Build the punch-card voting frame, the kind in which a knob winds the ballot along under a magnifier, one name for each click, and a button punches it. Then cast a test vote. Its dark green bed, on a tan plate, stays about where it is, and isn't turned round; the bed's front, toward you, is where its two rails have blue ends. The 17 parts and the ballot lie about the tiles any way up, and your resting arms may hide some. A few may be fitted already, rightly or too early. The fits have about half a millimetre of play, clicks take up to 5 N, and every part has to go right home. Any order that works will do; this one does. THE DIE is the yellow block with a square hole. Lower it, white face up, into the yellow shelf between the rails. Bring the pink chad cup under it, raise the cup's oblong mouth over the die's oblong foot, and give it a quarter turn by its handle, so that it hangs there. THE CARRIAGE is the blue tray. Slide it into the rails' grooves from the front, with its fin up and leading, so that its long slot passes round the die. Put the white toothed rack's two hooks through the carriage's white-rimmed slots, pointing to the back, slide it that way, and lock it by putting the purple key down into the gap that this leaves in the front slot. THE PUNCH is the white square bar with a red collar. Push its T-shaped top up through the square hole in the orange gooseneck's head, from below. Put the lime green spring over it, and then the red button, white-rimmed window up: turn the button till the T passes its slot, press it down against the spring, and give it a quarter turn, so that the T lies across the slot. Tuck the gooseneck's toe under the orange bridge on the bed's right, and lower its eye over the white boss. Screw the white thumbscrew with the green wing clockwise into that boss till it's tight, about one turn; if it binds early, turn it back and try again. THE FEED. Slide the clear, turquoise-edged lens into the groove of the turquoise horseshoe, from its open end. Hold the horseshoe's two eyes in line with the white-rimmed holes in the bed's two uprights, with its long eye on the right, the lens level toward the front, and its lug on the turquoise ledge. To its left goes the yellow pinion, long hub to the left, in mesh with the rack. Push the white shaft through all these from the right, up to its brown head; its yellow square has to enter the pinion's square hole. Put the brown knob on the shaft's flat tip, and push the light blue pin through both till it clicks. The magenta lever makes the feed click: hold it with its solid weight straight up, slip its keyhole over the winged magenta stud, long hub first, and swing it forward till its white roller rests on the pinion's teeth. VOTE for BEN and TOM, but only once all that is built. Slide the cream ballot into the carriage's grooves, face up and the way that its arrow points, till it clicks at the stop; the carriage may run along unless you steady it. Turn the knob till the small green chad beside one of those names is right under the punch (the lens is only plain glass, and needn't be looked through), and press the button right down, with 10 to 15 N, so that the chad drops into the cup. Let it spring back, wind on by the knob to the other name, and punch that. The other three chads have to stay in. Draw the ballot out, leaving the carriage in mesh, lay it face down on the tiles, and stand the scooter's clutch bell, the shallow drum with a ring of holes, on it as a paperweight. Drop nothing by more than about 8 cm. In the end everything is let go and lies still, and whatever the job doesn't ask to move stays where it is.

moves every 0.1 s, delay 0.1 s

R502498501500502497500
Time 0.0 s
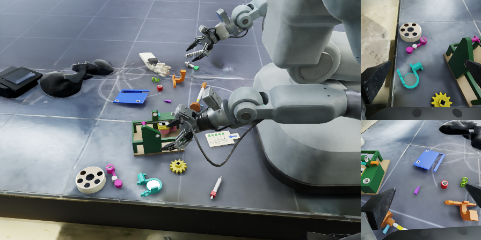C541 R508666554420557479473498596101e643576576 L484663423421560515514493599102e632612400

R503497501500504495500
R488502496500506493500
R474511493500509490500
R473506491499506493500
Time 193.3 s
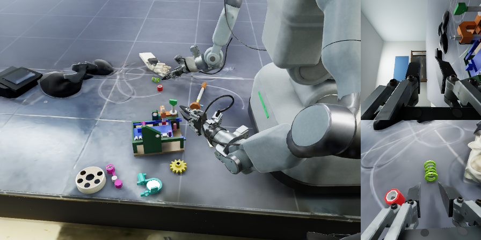C541 R475714580415551513526520595028e565590591 L500664455434502576503600499020e573590350

R496501505
R498500503e506505498
Re507504498
R500500503
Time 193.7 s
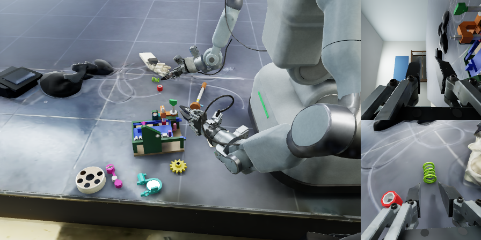C541 R474714581414550513526519595028e566591590 L500664455434502576503600499020e573590350

hold
hold
hold
hold
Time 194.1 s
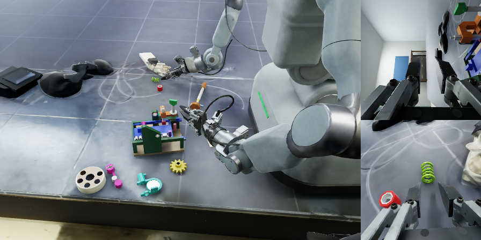C541 R474714582415550513526519595028e566592590 L500664455434502576503600499020e573590350

hold
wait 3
R496503501497500502500
R491506501495500503500
R490507504497500501500
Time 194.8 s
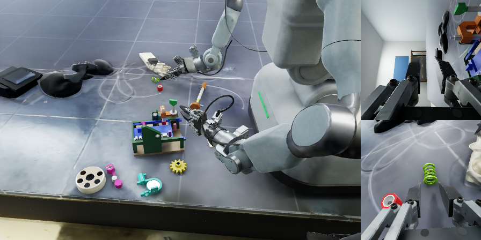C541 R472715581413549511525524594028e567593589 L500664455434502576503600499020e573590350

R490506506e506510492
R493502505e508509494
R496502504
R495503503
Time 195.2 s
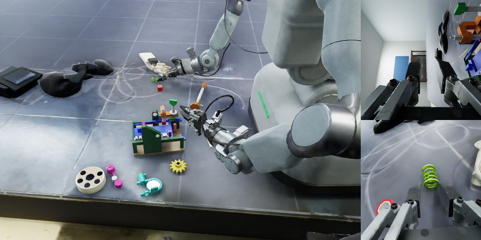C541 R469717582413549511525524594028e568597586 L500664455434502576503600499020e573590350

R493503501
R493502502
R494502502e506508494
R494502501e507508493
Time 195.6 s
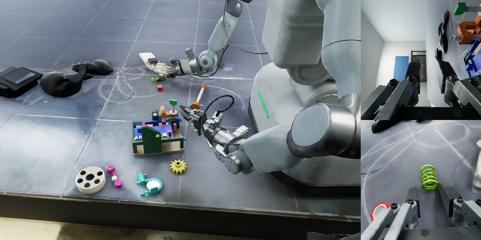C541 R466718582413549510524524594028e568599584 L500664455434502576503600499020e573590350

R498501504500502501472
R500500503500501500472
R500500500500500500476
R500500500500500500476
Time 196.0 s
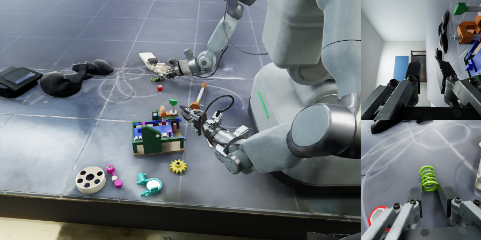C541 R466718583414549511526525593024e570598585 L500664455434502576503600499020e573590350

R500500500500500500476
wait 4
R500495498498501498490
R501489496496502496490
R501484487492505492490
R500483478488507488490
R497478465486506489490
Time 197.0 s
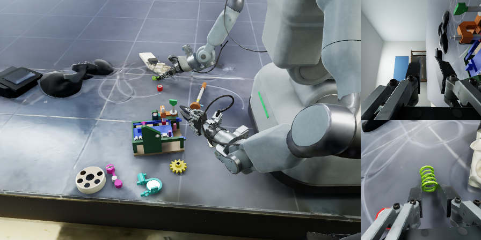C541 R468713579423563512539530587024e570591591 L500664455434502576503600499020e573590350

R498476462487506489490e502479515
R501478459488505489490
R499477460489505492490
R500481466492504493490
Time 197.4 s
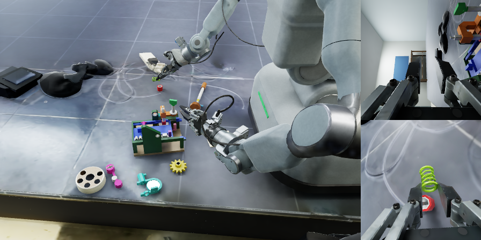C541 R469705565435576508552535578024e570585596 L500664455434502576503600499020e573590350

R500483466493503493490
R501482466492504493490
R500480464492504493490
R499486476495502496490
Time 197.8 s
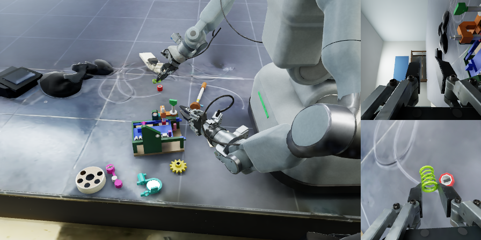C541 R471699553444583504560537571024e569583597 L500664455434502576503600499020e573590350

R499486475495502497490
R504487470494503494490
R500481461492503494490
R498486474495502496490
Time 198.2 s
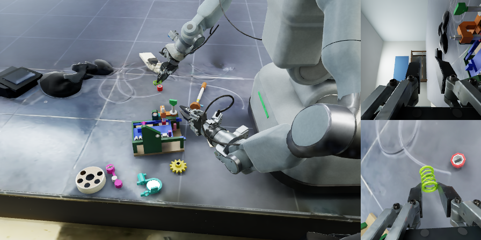C541 R472694543452588501566536565024e567583596 L500664455434502576503600499020e573590350

R499487475495502496490
R503486470494504494490
R501482462493503495490
R499487474495502497490
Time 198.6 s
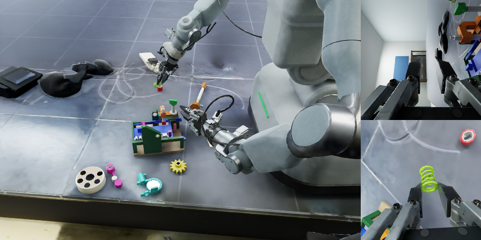C541 R474688531459591495573535559024e563585594 L500664455434502576503600499020e573590350

R500488477495502496490e489500497
R502486472494504494490e486501495
R500482464494503494490
R501488474496501497490
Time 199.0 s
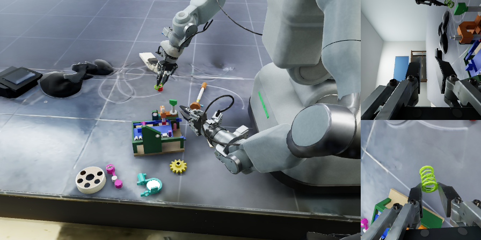C541 R475684521467594491578533553024e560586592 L500664455434502576503600499020e573590350

R499488476495502497490
R503487471494504494490
R500483464493504494490
R500488477495503496490
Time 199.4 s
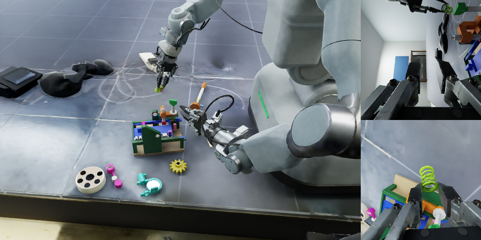C541 R476679510474595485583530547024e556589588 L500664455434502576503600499020e573590350

R500489478495503495490
R503487471494504493490
R500484464492505493490
R499490480495503496490
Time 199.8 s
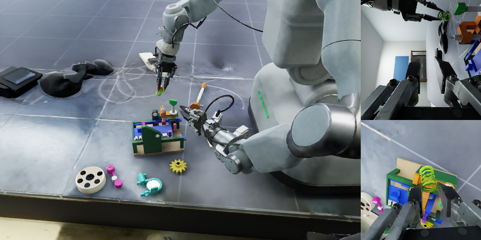C541 R478674497483596477588526539024e551593583 L500664455434502576503600499020e573590350

R499491481495504495490
R503490473493506491490e495515482
R500489471492504492490e496517480
R501492477492505492490
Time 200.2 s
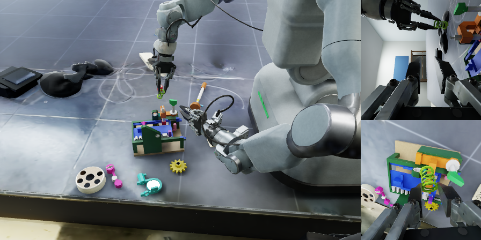C541 R478669487492595468593518531024e549597577 L500664455434502576503600499020e573590350

R502495482493506492490
R501495483494505493490
R500497489496503495490e503512487
R499498491495503495490e505514485
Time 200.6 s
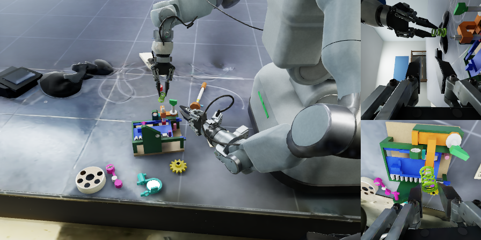C541 R479668482498593462596512526024e548600573 L500664455434502576503600499020e573590350

R501500490493504494490
R500501493494504494490
R501500494496504494490
R501500496497503496490e504510488
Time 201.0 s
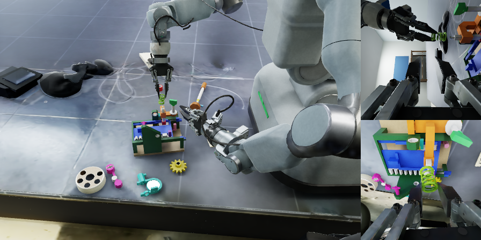C541 R479667478504589455598506519024e550605568 L500664455434502576503600499020e573590350

R500502496497502497490e506512486
R501505495496503495490
R500505497497502496490
R499503500
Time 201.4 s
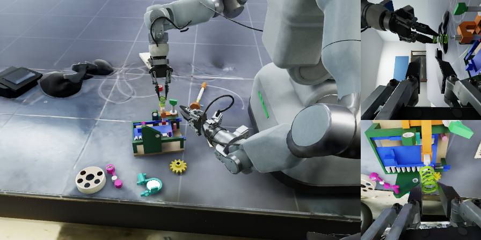C541 R479669477507587451599501516024e551608564 L500664455434502576503600499020e573590350

Re503504496
Re503504496
hold
hold
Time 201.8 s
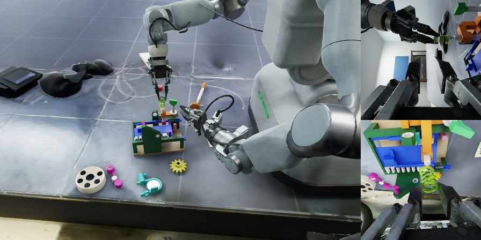C541 R479669477507586450599501516024e550608563 L500664455434502576503600499020e573590350

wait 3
R501499501498493499490
R502499502497486498490
R498503503499492499490
R498506501
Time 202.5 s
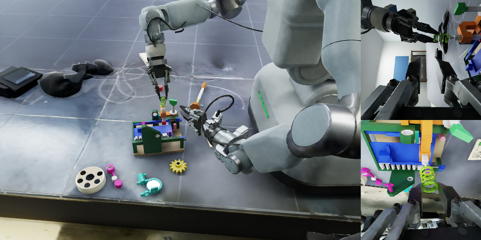C541 R479669478514585450596500528024e548607562 L500664455434502576503600499020e573590350

R501508499
R501508499
R501507499e503506493
R501506499e503506493
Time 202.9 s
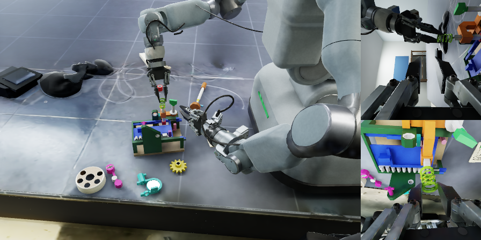C541 R479672478515586450596500528024e548608561 L500664455434502576503600499020e573590350

R501504498
R500505500
R500505500
R500505499
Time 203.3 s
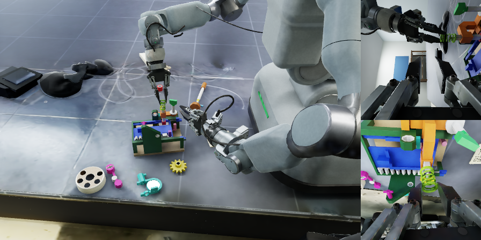C541 R480674478515585450596500528024e549609560 L500664455434502576503600499020e573590350

R500506499
R501507499
R501507499
R501508499
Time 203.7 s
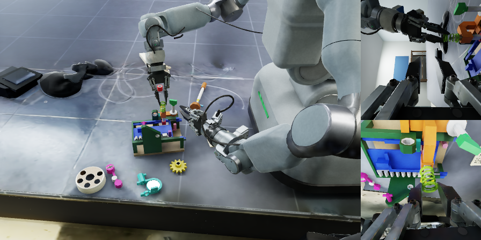C541 R480676478515585450596500528024e549609560 L500664455434502576503600499020e573590350

R501505499
R500502499
hold
hold
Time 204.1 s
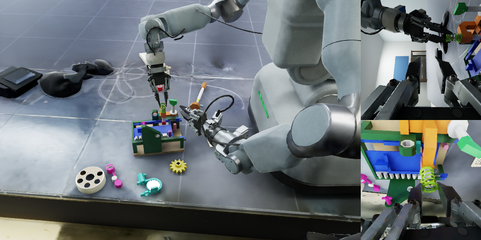C541 R480677477515585450596500528025e549609559 L500664455434502576503600499020e573590350

R500500499500500500514
R500500499500500500507
R501500499500500500505
hold
hold
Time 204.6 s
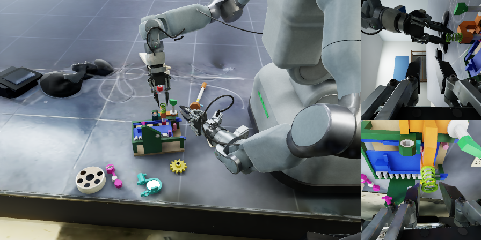C541 R480677477515585450596500528031e549609560 L500664455434502576503600499020e573590350

hold
R499496502
R498492505
R496482511
R494475514
R494483509
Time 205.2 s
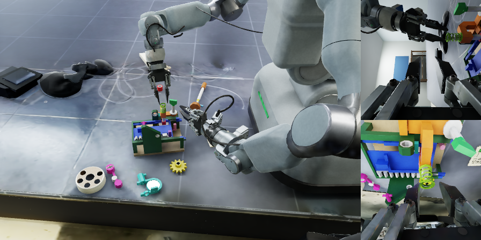C541 R479671481515585450596500528031e549608561 L500664455434502576503600499020e573590350

R497494502
hold
hold
R499495507503499501500
R498492514506499502500
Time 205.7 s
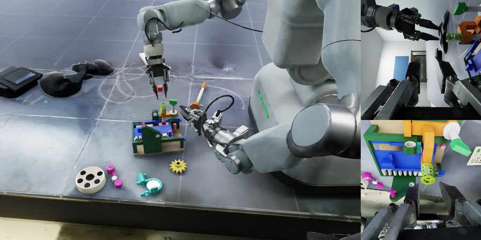C541 R478669483515587452596499528031e548606564 L500664455434502576503600499020e573590350

R495496525509499503500
R495503533511498503500
R496506535511498503500
R496508533509499503500e498485519
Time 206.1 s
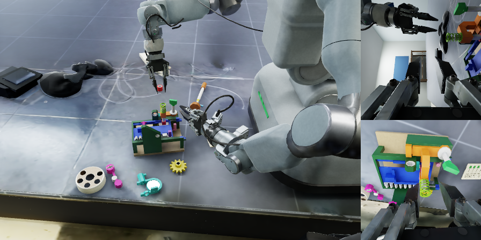C541 R477670494512593464595500530031e547603568 L500664455434502576503600499020e573590350

R497511533508499503500e499484520
R496513536508499503500
R498508522505499502500
R498509523505500501504
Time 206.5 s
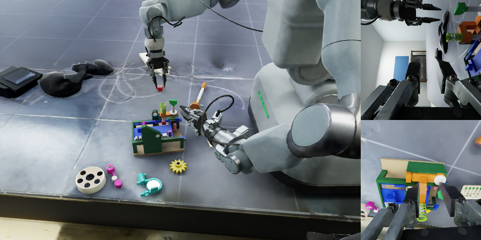C541 R475675507508596474595500531032e547598575 L500664455434502576503600499020e573590350

R498513530506499501505
R497516536507499502500e501488514
R499511524504500501500e499489512
R499510524504500501500
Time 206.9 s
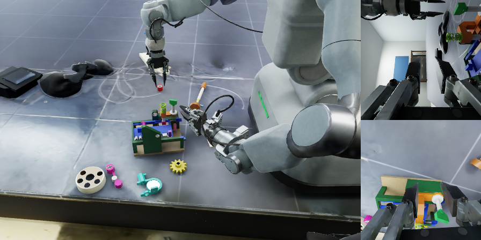C541 R474680518506598481595500532035e548596578 L500664455434502576503600499020e573590350

R496513529506499502500
R497516536507500501500
R500511523504500500500
R499512524504500501507
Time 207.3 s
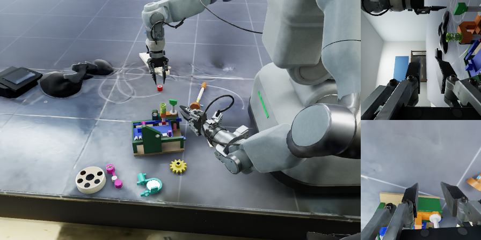C541 R473684527505599488594499533035e549594580 L500664455434502576503600499020e573590350

R498515530506499502507
R499518537507500501505e501491509
R500511523504500501500e499492507
R499511524505499501500
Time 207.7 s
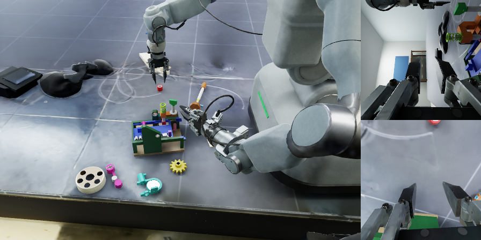C541 R473690538502600495594499533042e549592582 L500664455434502576503600499020e573590350

R497514529507499502500
R498518535508500502500
R499512523505500501500
R501513520506500501500
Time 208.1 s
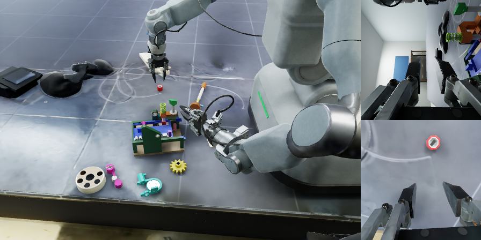C541 R471696549499600505594499535042e549591583 L500664455434502576503600499020e573590350

R498514522507499502500e496496501
R501515520506499501500e496496501
R499511520506500501500
R498509516505500501500
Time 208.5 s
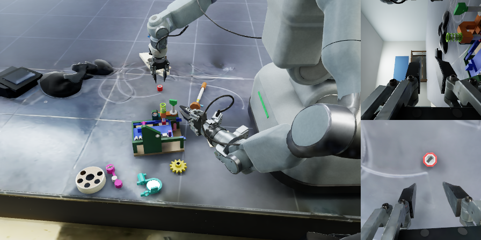C541 R471701556497599513593498536042e549591583 L500664455434502576503600499020e573590350

R498506510503500501500
R499506507503500501500
R499506506503500501500
R500507504502500501500
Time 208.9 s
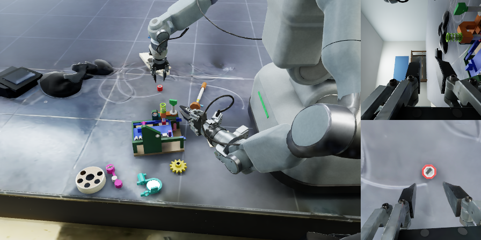C541 R470704559495598517593498536042e548591583 L500664455434502576503600499020e573590350

R500507505503500501500
R501508506503500500500
R501508504502499500500
R500504505
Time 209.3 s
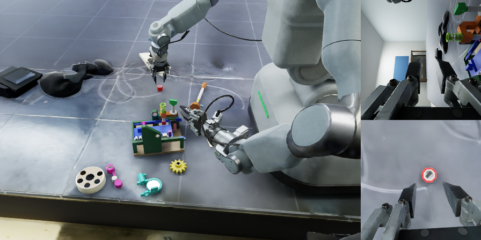C541 R470706560494598521593498536042e548592582 L500664455434502576503600499020e573590350

R501502502
hold
hold
R500507502502502501500
R500513504503504502500
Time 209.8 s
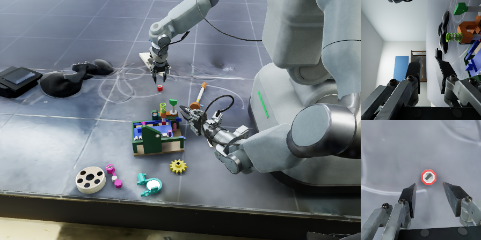C541 R469707561493597522594499535042e548593581 L500664455434502576503600499020e573590350

R502516503501503501500
R501515506
R500510506
R501508504
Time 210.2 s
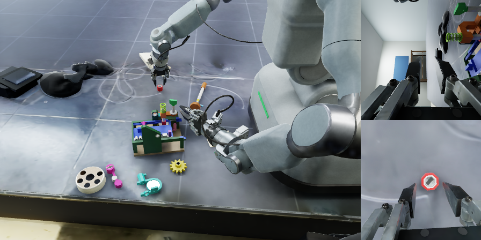C541 R470713562493597523594499533042e548595578 L500664455434502576503600499020e573590350

R500508502
R501509502
R500508503
R501506504
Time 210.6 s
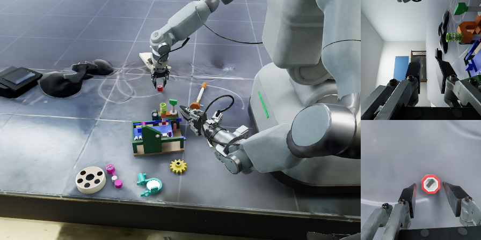C541 R469716563493597523594499533042e547596577 L500664455434502576503600499020e573590350

R501505503
R500506502
R500504501500500500460
R500502502501500500460
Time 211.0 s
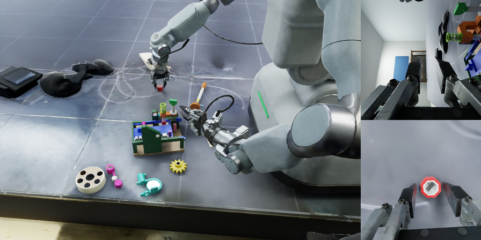C541 R469717563493597523594499533030e547597576 L500664455434502576503600499020e573590350

R500500502501500500471
R500500501500500500474
R501500501500500500474
R501500500500500500474
hold
R500500500
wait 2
R501488500 L503500496497501502500
R502477499 L506501493494501503500
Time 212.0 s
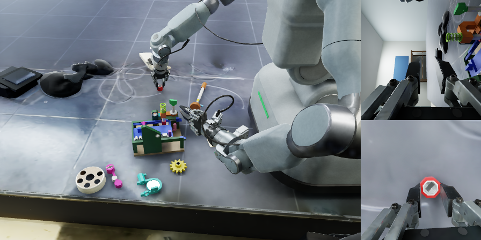C541 R471715564493597524594498533027e548595578 L500665454435504576501600496020e573589349

R501468496 L505502494492502503500
R501464492 L504502499491503504500
R501462491 L502501499490503505500
R498474493 L502500499493502503500
